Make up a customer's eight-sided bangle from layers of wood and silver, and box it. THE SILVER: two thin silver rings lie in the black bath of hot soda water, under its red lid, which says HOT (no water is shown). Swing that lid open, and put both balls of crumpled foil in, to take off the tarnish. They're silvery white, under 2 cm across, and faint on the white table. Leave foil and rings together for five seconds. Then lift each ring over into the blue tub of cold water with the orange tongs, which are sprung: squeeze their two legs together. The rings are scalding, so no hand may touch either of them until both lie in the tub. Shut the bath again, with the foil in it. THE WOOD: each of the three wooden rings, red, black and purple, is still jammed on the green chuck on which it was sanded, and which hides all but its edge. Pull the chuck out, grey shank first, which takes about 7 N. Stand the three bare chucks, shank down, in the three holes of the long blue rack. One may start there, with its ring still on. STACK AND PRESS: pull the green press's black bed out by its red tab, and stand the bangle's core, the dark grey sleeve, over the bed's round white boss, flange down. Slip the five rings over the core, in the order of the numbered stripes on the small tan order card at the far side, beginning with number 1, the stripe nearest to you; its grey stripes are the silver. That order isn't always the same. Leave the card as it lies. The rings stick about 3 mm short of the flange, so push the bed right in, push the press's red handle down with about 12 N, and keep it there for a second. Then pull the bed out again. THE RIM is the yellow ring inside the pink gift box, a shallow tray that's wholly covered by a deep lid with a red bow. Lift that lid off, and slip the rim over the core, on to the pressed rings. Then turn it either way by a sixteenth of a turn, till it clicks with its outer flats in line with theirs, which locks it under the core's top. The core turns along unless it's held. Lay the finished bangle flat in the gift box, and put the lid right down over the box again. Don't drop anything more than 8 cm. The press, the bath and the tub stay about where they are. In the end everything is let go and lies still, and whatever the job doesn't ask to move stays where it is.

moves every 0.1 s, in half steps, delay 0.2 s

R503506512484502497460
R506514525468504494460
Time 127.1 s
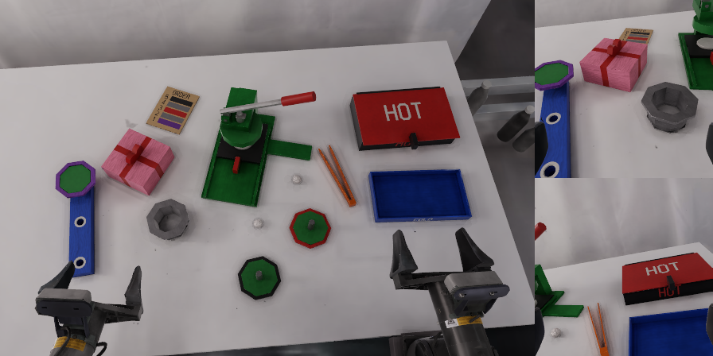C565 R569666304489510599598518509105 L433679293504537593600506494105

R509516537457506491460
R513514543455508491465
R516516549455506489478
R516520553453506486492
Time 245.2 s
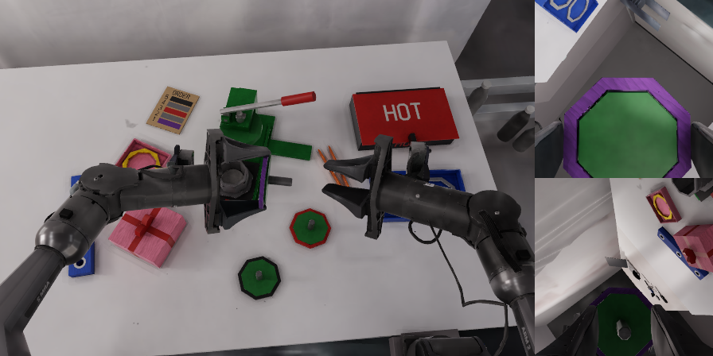C565 R524645319414530542500581441033 L502644317594527521508423563081

R468498500491502509500 L521504508
R474500504491502509500 L518506507
R480502504493502508500 L514506507
R482502505493502508500 L514506507
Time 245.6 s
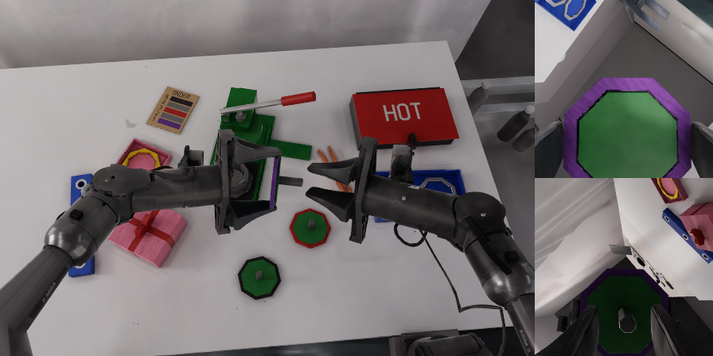C565 R518643317412526539497580439033 L505644317594527522508423563081

R481504507491502507500 L514504507
R481506507492502505500 L514504507
R483506509492502505500 L512504507
R489506509494502506500 L508506507
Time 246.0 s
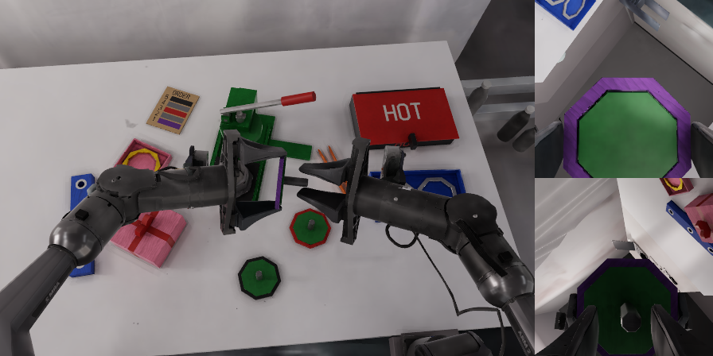C565 R514642316411524538495579439033 L507644317594527522508423563081

R493506510494502504500 L506506506
R497506510494502504500 L504506506
R497506508 L503506508
R497506508 L503506508
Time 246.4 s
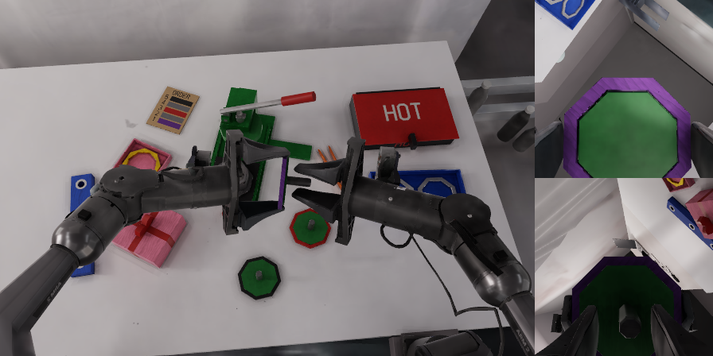C565 R513642316410523538494578438033 L508643317594527522507423563081

R499506508 L502504506
R499506508
R500504504
hold
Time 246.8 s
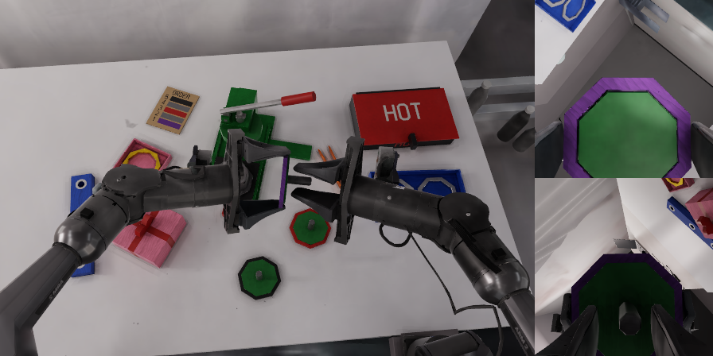C565 R513643317410523538493577437033 L508644317593528523507423564081

hold
hold
R500502500500500500472
R500502500500500500472
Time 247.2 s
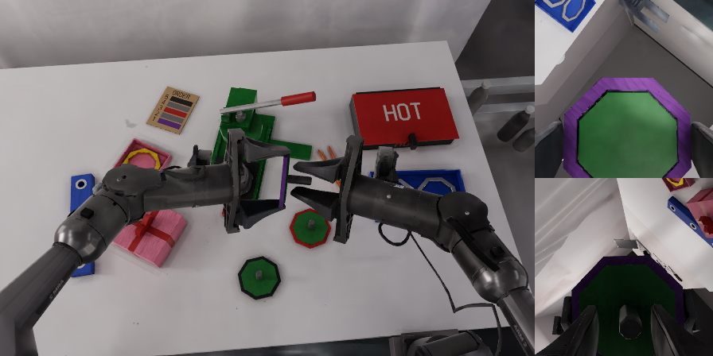C565 R512643317410523538493577436033 L509644318593528523507423564081

R500502500500500498486
R500500500502500498495
R500500500502500500495
R500500500500500498495
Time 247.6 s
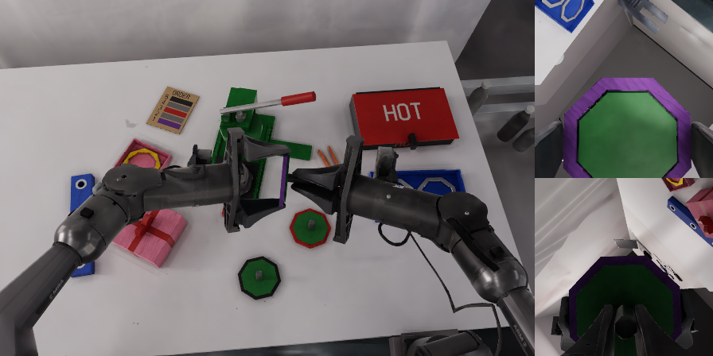C565 R512643317410523538492576436012 L508644318593528523507423564081

R508502499 L490502499
R516502499 L478502500
R520502498 L468502500
R526502498 L460504501
R527502494 L450510504504502506490
R523498488 L442514504507504513490
R521496484 L449528510514506527490
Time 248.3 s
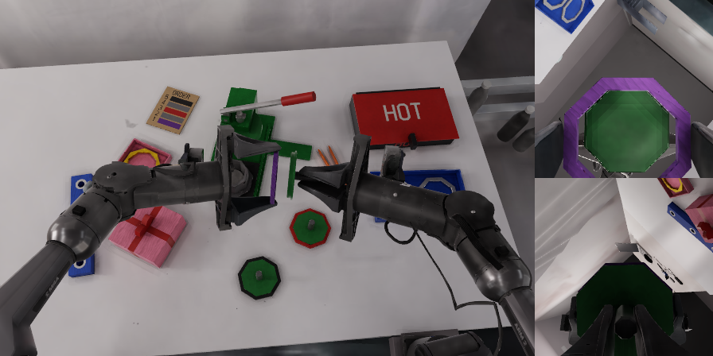C565 R516644318411524539492576436012 L504644319593527523506424565081

R521496484 L463538513519508538490
R513496485 L474542520523508546490
R505494484 L478548526522506548490
R501494486 L480554533522506548490
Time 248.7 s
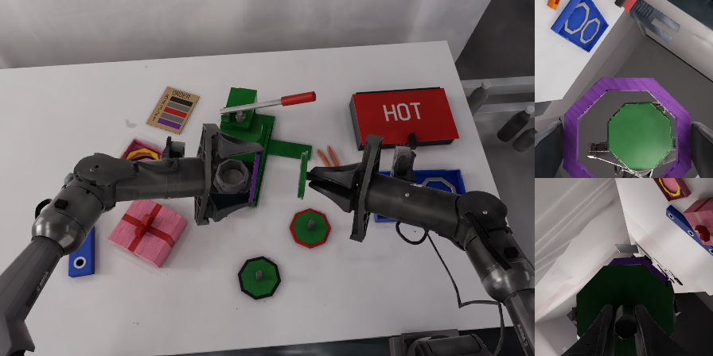C565 R520644318411524539492576435012 L497648321590538522518421559081

R499494486 L482556533522506548490
R499494488 L482556533522508548490
R499496488 L479554535522508548490
R499496490 L479554537525508546490
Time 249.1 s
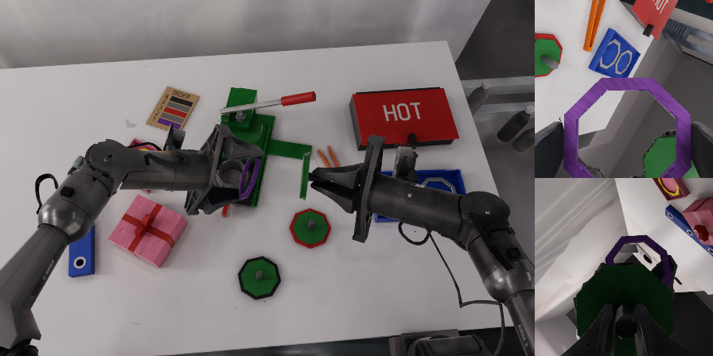C565 R520644318411524539492576435012 L495655325579557523541423548081

R500498494 L479552537525508546490
L479550537527510546490
L479550539527510546490
L479548539527512544490
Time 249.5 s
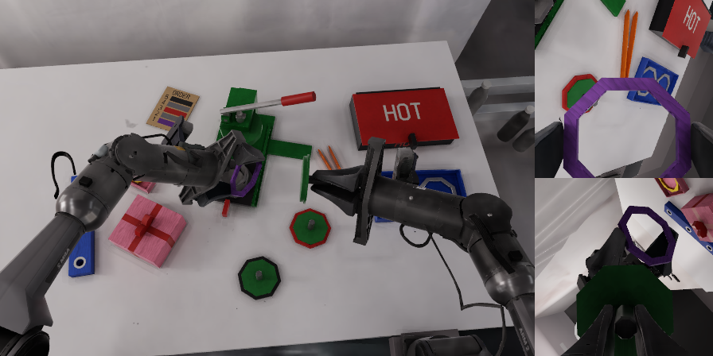C565 R520643316410524538493576436012 L492664329565572526563431535081

L479548541527514544490
L479546541529514542490
L479544541529516542490
L479544541529518542490
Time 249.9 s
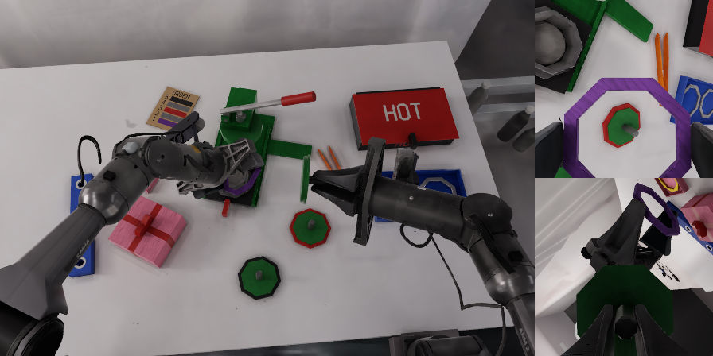C565 R520643316410524538493576436012 L490672334549582531581444521081

L479544541529518542490
L481542543529520540490
L483542543527522540490
L483542541527524540490
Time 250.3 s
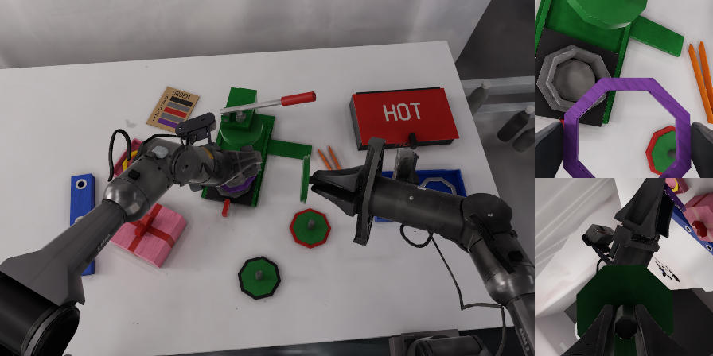C565 R520643316410524538493576436012 L487680339533587537593463505081

L483542539525524538490
L488526531520518526490
L490526521515512517490
L493528516511510513490
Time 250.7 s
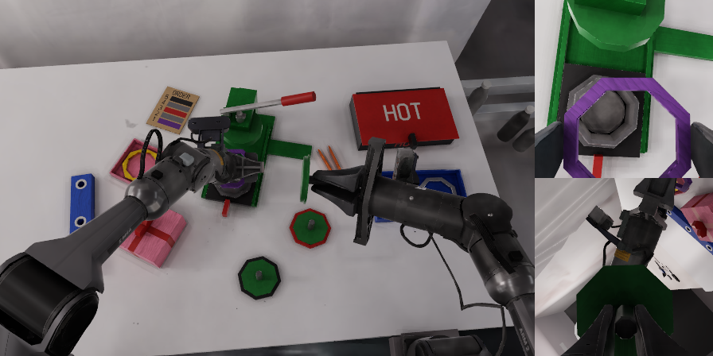C565 R520643316410524538493576436012 L484688345520587544598483489081

L495530512509508511490
L495528510507508511490
L495524510505506508490
L495520508506506506490
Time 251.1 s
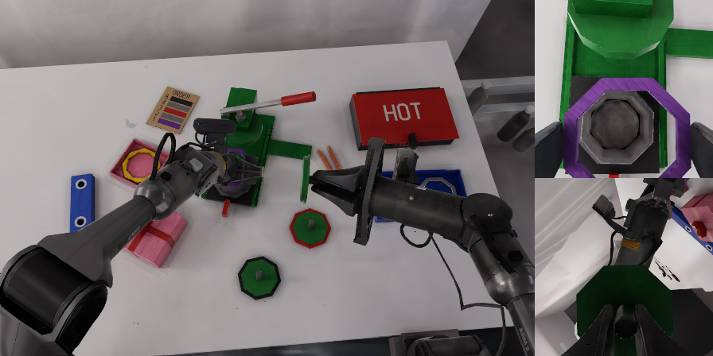C565 R520643316410524538493576436012 L484692347516586548598491483081

L497520508506506506490
L497520508506506506490
L498518506506506506490
L498512504506504504490
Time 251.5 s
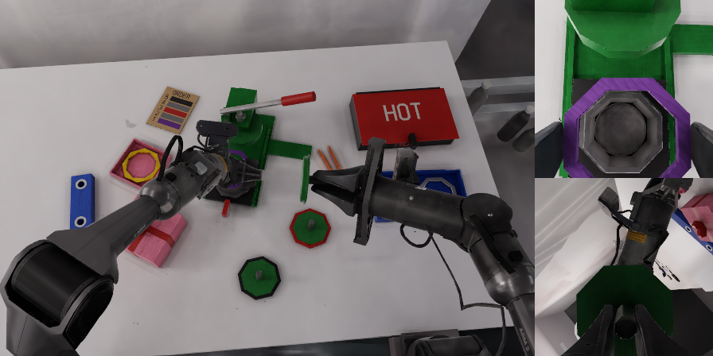C565 R520643316410524538493576436012 L483695348514586548598494481081

L498506502
L498504502
hold
hold
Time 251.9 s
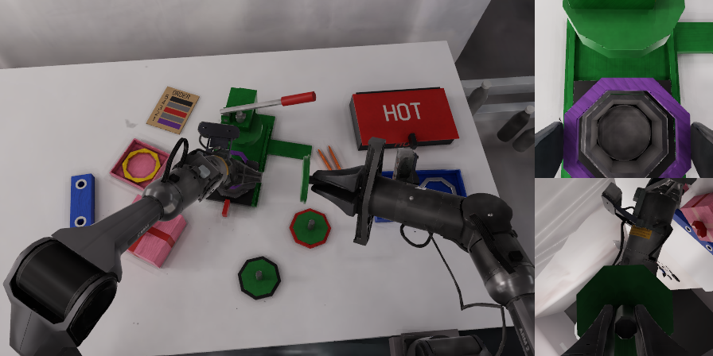C565 R520643316410524538493576436012 L483697348513586550598497480081

hold
hold
hold
hold
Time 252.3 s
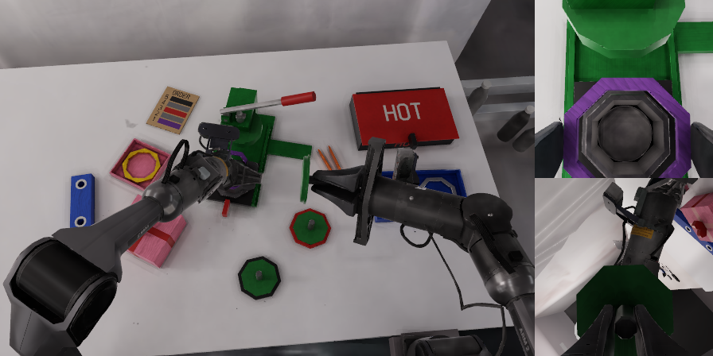C565 R520643316410524538493576436012 L483697348513585550598497479081

hold
L502500500
L502502498
L502504498
L502506498498500500490
L500510498496500502490
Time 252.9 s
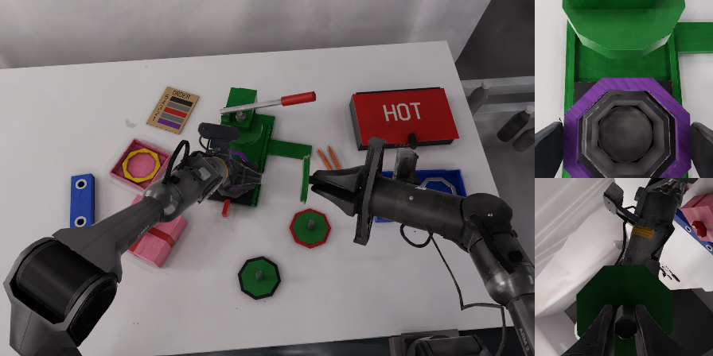C565 R520643316410524538493576436012 L483697348513585551598497479081

L500514498
L500516498496500502490
L500518498496500502490
L500518496494500502490
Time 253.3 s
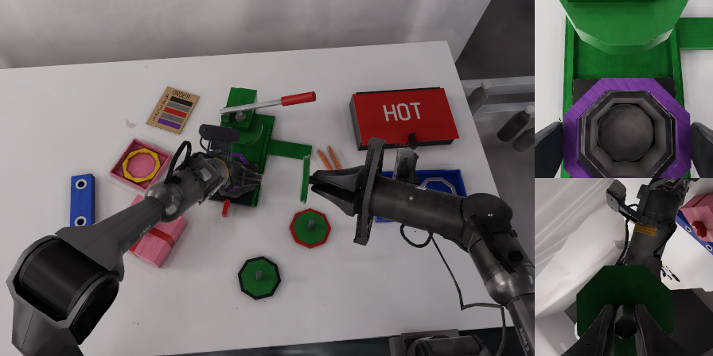C565 R520643316410524538493576436012 L483699348513586550598498479081

L500518496
L500516498496500502490
L500514500
L504516504
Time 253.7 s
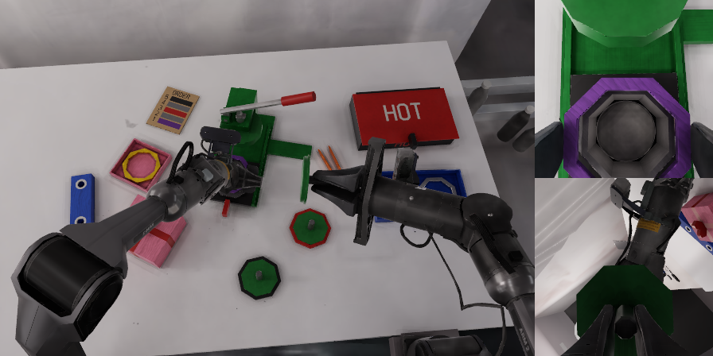C565 R520643316410524538493576436012 L483701348512587548598498479081

L504522504494498502490
L502526502494498504490
L502520502494500504490
L502514502494500504490
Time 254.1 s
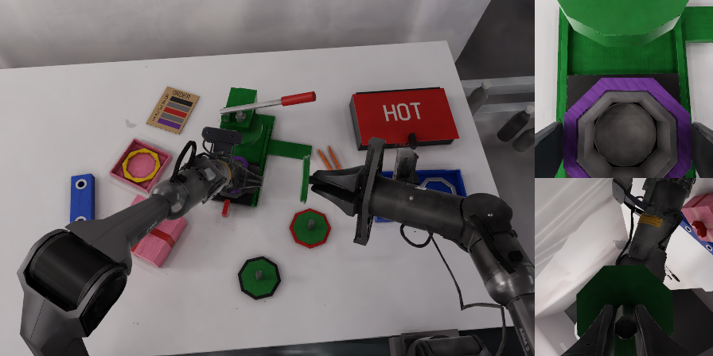C565 R520643316410524538493576436012 L483703348512587547598498479081

L502512502494500504490
L500510500494500502490
L500512500494498502490
L500514500494498504490
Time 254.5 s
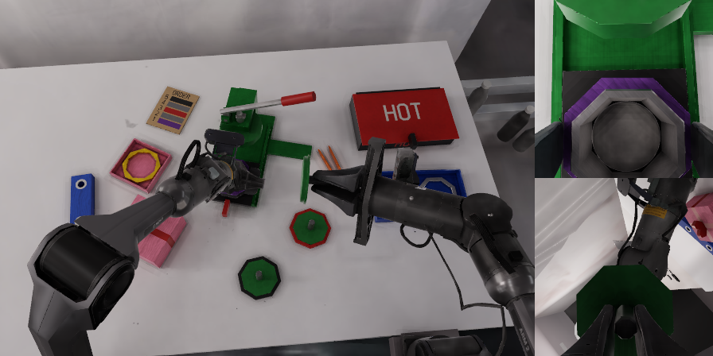C565 R520643316410524538493576436012 L483706348510589545598500479081

L500512500494498504490
L500506500
hold
hold
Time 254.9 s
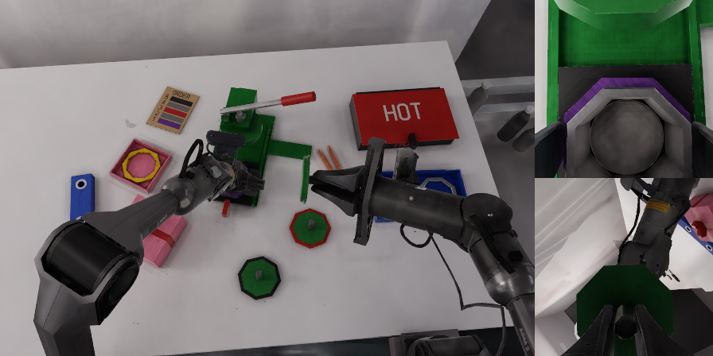C565 R520643316410524538493576436012 L483708348509590543598501479081

hold
L502500500498500500514
L502500500498500500512
L500500500498500500507
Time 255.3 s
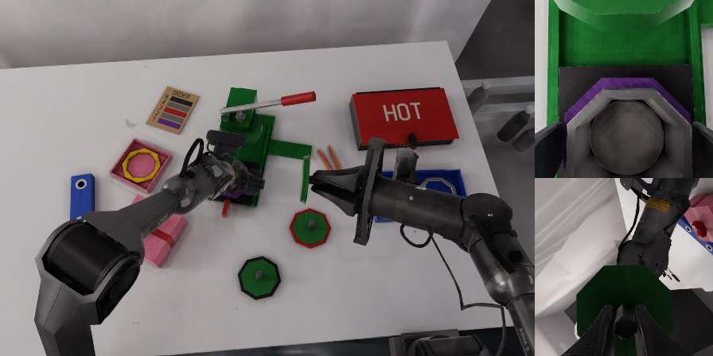C565 R520643316410524538493576436012 L483709348508590542598501480083

hold
hold
hold
L500452498500498498500
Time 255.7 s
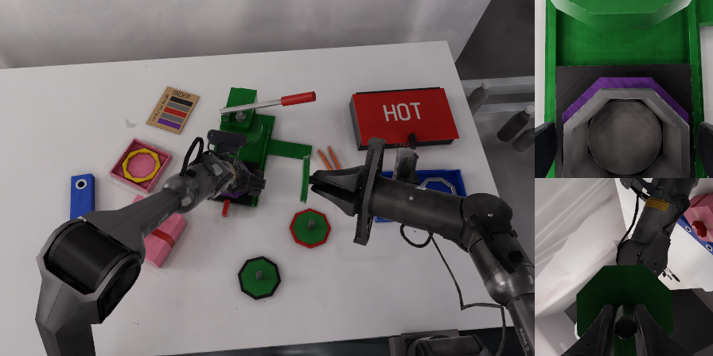C565 R520643316410524538493576436012 L483709348508591541598500480091

L500406496
L507388486495490484500
L514388479492484471500
L518414471487478461500
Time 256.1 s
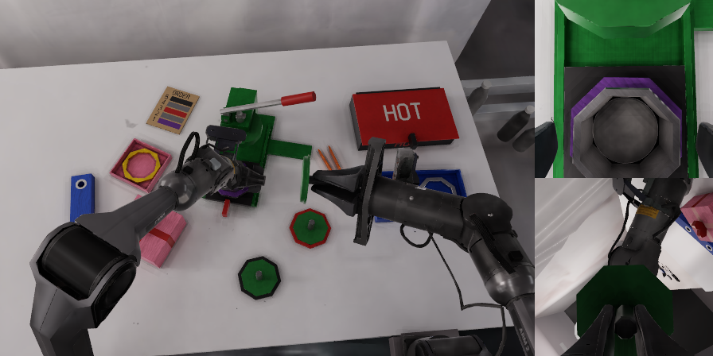C565 R520643316410524538493576436012 L483702348508591540598500481091

L518432469485476459500
L518442469485476459500
L518444469485478459500
L518446467483478459500
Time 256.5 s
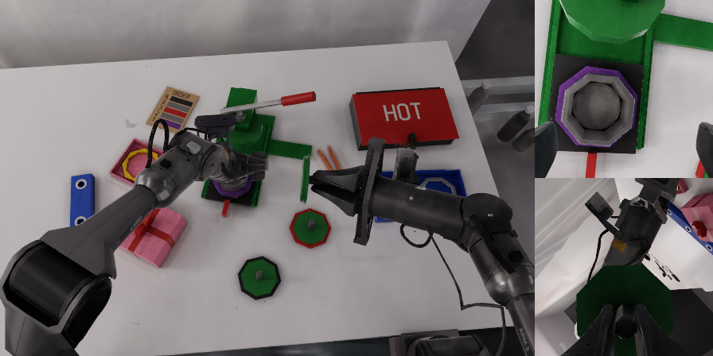C565 R520643316410524538493576436012 L487688344522591535598479494091

L517448467481480460500
L517448465481480460500
L517448465481482458500
L519448465481482458500
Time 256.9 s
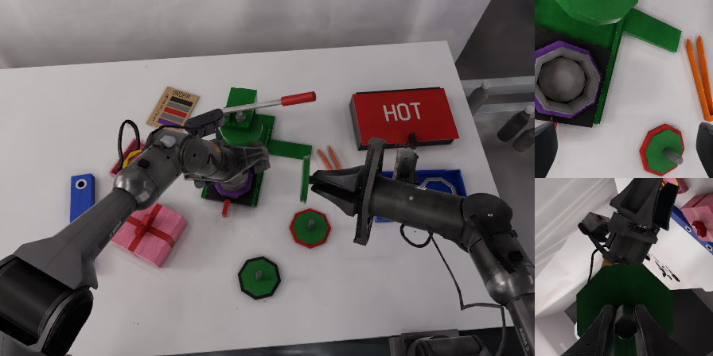C565 R520643316410524538493576436012 L491681340536588531591460507091

L519448465481484458500
L519446465481484458500
L519446465481484458500
L519446465479484456500
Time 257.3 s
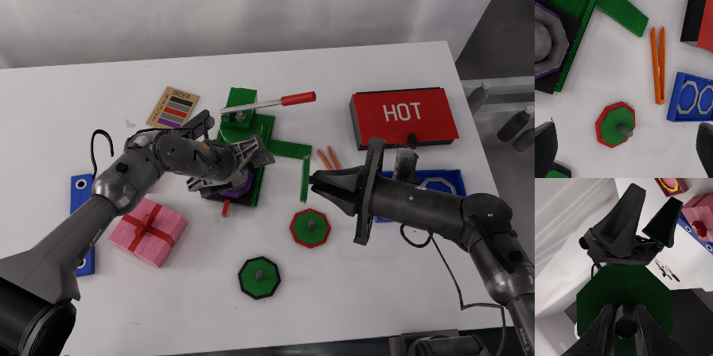C565 R520643316410524538493576436012 L495672334555580526576440524091

L519446465479486456500
L517446465479486456500
L517444463479488456500
L519444463479488456500
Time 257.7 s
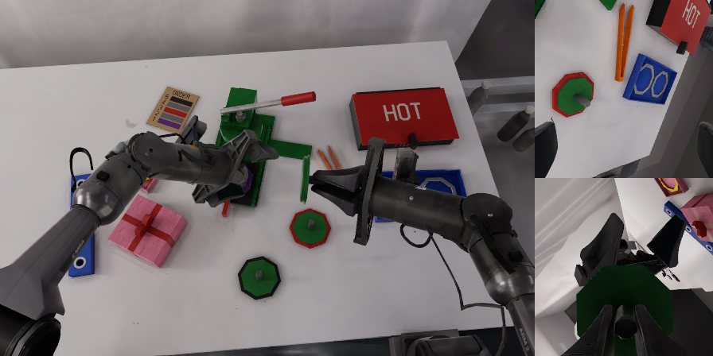C565 R520643316410524538493576436012 L498664330570567524557427538091

L519444463479490456500
L519444465479490456500
L517444465479490456500
L523442464479492456500
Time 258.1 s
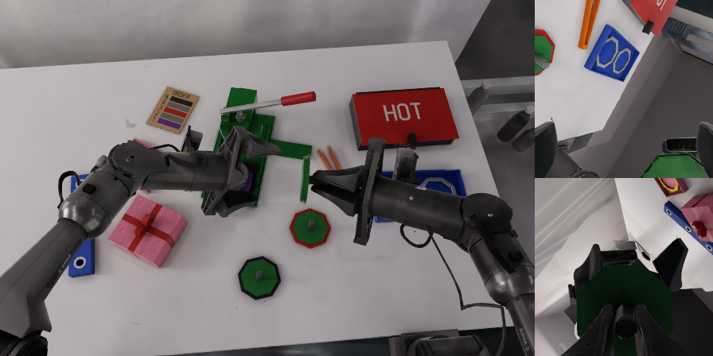C565 R520643316410524538493576436012 L502656325583552522535422551091

L529442462481494454500
L540456471486496467500
L544472477493498481500
L541484483497500492500
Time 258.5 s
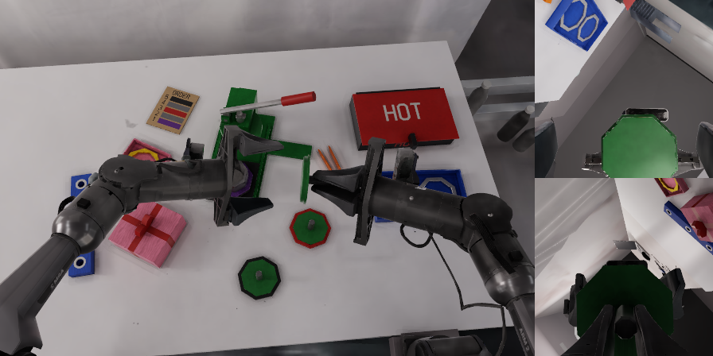C565 R520643316410524538493576436012 L506647320591534523513423562091

L533492490
L526492496
L522494500498496496500
L520498500
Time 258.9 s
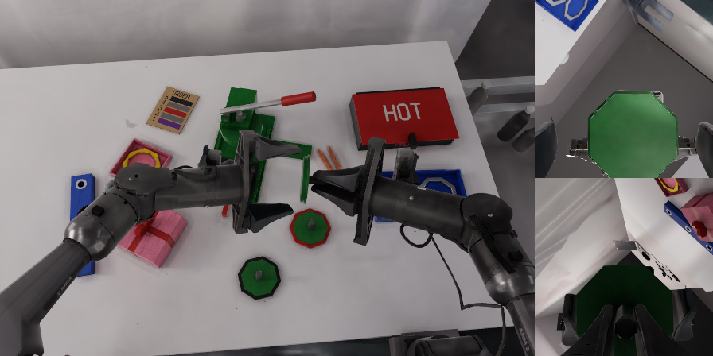C565 R520643316410524538493576436012 L513645317593529521510423563091

L520500500
L518500499
L518500499
L512500501
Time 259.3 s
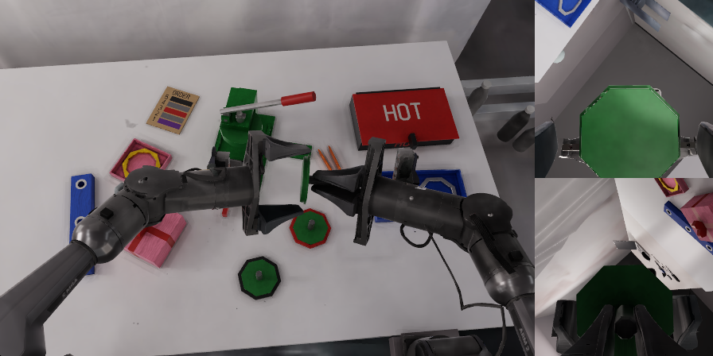C565 R520643316410524538493576436012 L516644317593528522508423564091

L508500503
L504500502
hold
hold
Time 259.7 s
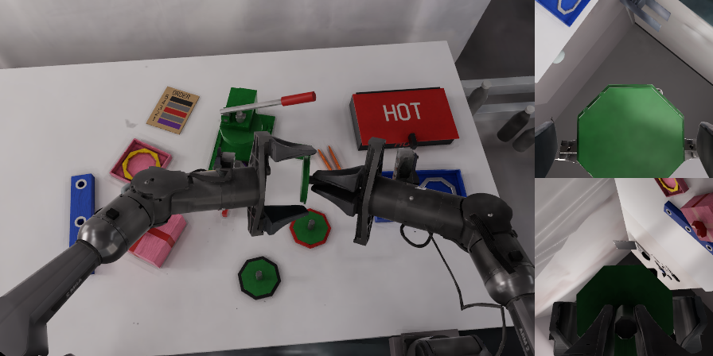C565 R520643316410524538493576436012 L518644316593528522508423564091

hold
L502500502498500498464
L500500502498500498464
L500500500500500500478
L500500500500500500488
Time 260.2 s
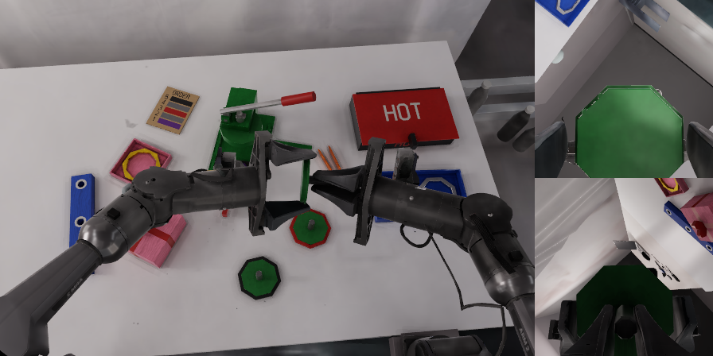C565 R520643316410524538493576436012 L518644317593528523507423564073

L500500500500500500488
L500500500500500500488
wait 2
R500500500502500500525
R500500500502500500525
R500500500502500500516
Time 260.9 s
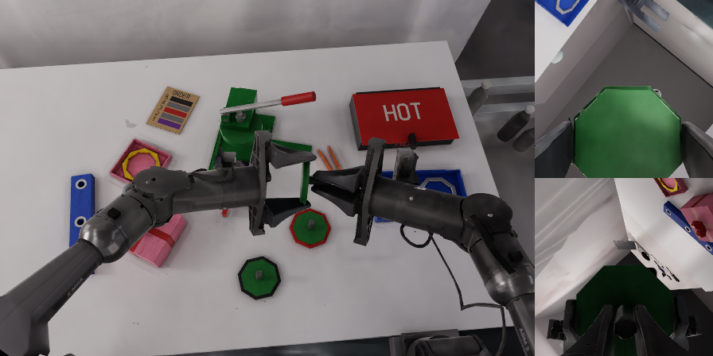C565 R520643316410524538493576436016 L518644317593527523507424564069

hold
hold
hold
hold
